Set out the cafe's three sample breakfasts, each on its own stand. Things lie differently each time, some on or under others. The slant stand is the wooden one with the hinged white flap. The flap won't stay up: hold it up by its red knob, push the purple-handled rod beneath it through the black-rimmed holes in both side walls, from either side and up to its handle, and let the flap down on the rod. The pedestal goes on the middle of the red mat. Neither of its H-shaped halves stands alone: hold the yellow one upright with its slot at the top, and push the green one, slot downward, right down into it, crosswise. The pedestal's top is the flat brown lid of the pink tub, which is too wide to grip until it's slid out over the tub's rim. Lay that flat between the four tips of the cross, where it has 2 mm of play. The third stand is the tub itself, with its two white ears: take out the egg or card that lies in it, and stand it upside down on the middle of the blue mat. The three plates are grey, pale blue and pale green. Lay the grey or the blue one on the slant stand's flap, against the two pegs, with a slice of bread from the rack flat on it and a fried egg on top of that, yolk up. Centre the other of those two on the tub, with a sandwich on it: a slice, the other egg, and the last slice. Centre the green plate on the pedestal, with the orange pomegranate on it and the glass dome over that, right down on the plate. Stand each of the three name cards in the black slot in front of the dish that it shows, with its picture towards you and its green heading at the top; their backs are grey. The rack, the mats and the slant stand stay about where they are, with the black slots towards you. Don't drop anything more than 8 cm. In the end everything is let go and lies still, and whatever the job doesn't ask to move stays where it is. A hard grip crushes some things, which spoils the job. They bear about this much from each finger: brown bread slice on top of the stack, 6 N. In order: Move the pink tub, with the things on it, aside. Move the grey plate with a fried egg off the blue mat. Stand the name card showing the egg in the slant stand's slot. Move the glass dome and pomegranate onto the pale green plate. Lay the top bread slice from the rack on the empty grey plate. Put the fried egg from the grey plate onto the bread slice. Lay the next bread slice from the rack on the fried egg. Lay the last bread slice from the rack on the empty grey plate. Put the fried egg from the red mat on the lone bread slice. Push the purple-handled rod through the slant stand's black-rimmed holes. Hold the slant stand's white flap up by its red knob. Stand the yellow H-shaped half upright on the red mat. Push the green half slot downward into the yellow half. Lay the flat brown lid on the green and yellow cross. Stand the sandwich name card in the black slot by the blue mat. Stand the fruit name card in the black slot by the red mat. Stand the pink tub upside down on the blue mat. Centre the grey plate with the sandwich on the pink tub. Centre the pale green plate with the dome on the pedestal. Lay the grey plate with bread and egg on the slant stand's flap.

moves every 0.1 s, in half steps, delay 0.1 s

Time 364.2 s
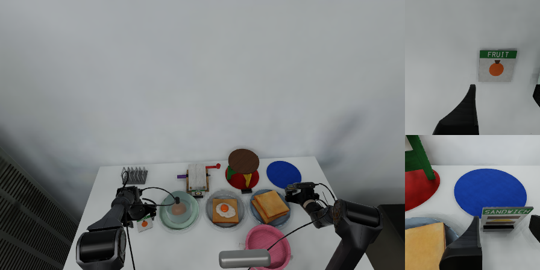C546 R605730385494551586600499507070 L432729344500600501593500536080

R500496503
R500496503
R500496503
R500496503
R500496503
R500496503
R500496503
R500496503
R500498503
hold
L501518496
L503536492
L503534492
L502534494500502500500
L502532494
L503534492
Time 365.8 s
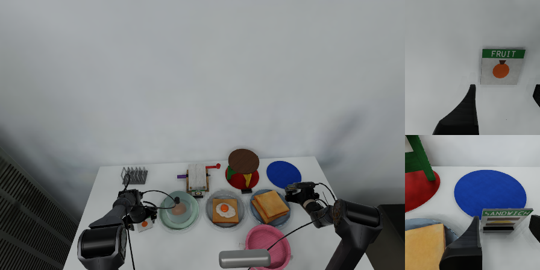C546 R605729385494551586600499507070 L432733343500600500593500536080

L504526495
L502522497
L504520498
L504522498
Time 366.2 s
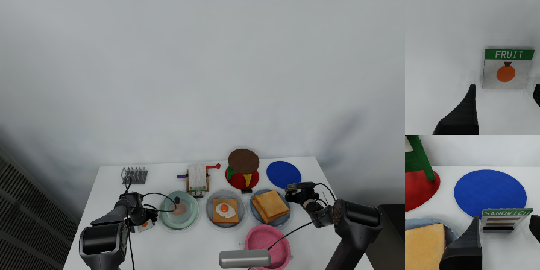C546 R605729385494551586600499507070 L432737342500600500593500536080

L504516498
L504516498
L502518497
L502518497
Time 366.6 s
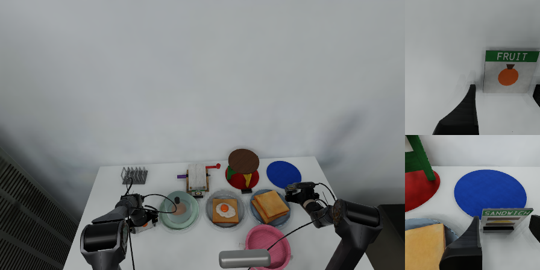C546 R605729385494551586600499507070 L432740342500600500593500536080

L502514497
L503508500
L503506500
L504506498
L503506500
L503506500
L504506498
L502506497
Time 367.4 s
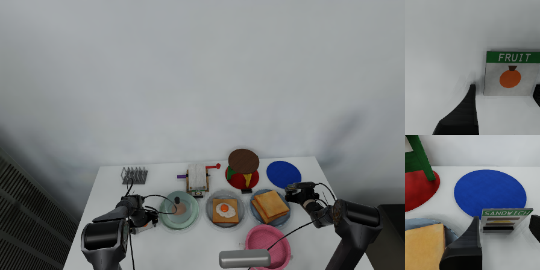C546 R605729385494551586600499507070 L432741342500600500593500536080

L502506497
L502506497
L501506496
L501506496
L501506496
L501506496499500502460
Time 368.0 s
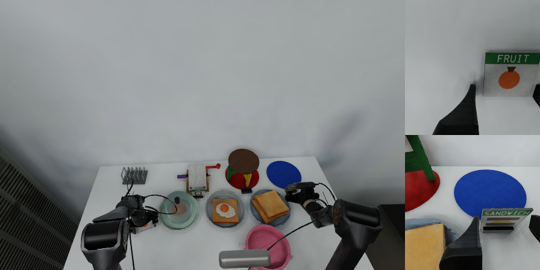C546 R605729385494551586600499507070 L432741343500600501594500535080

L501506496499500502460
L501506493497498500460
L501506493497498500460
L501506493497498500460
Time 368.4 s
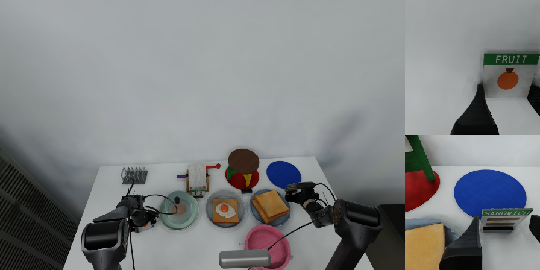C546 R605729385494551586600499507070 L433741343500600501594500535061

L501506493497498500460
L501492493
L499480492
L499454492
L498430493
